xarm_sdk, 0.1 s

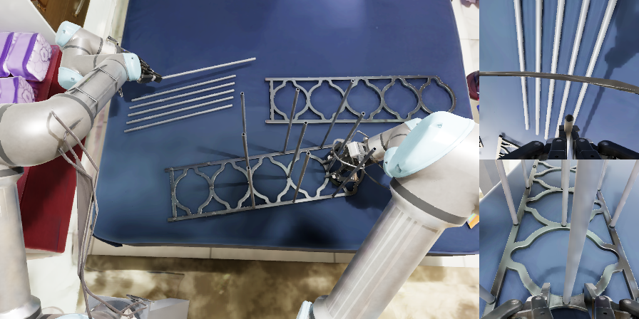R 537 -238 22, -17 65 -74, 97 25 0, 43. L 785 369 115, 9 -64 -76, 86 44 -27, 8. Camera 157 -40 1104, 34 9 -94, 11 -99 -5
right.set_servo_cartesian([537.0, -238.2, 22.2, 179.7, -42.0, 104.8])
right.set_gripper_position(416)
left.set_servo_cartesian([785.4, 368.8, 115.1, -160.1, 36.1, 129.1])
left.set_gripper_position(75)

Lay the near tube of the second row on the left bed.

right.set_servo_cartesian([536.8, -238.2, 22.2, 179.8, -41.9, 104.7])
right.set_gripper_position(405)
left.set_servo_cartesian([796.0, 434.8, 48.6, -174.7, 45.5, 114.9])
left.set_gripper_position(4)
